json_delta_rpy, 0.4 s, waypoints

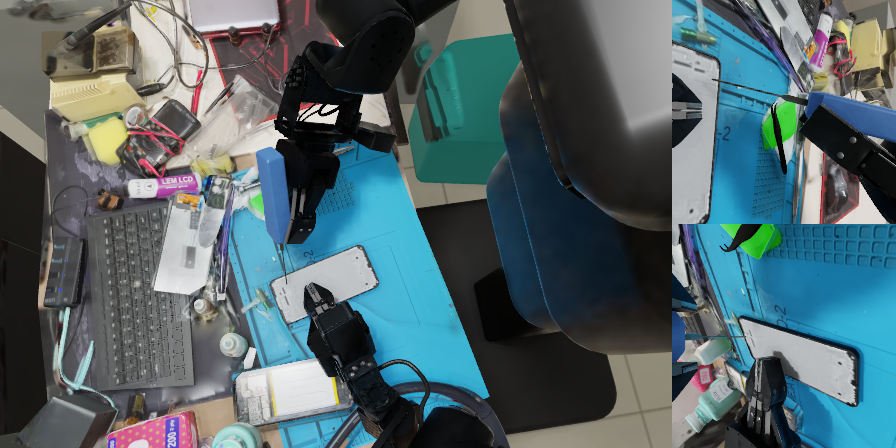R 260 -113 95, 39 69 -61, -44 72 54, 39. L 237 -21 27, 30 -81 -51, -94 -33 -2, 1. Camera 223 97 840, -4 -26 -96, -99 16 0

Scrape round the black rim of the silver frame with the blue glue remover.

{"right": {"position": {"x": 3.6, "y": 27.1, "z": -1.4}, "rotation": {"roll": 0.0, "pitch": -0.1, "yaw": 0.1}, "grip": 0.00}, "left": {"position": {"x": -5.2, "y": 7.3, "z": -12.6}, "rotation": {"roll": 1.7, "pitch": 1.2, "yaw": 0.2}, "grip": 0.02}}
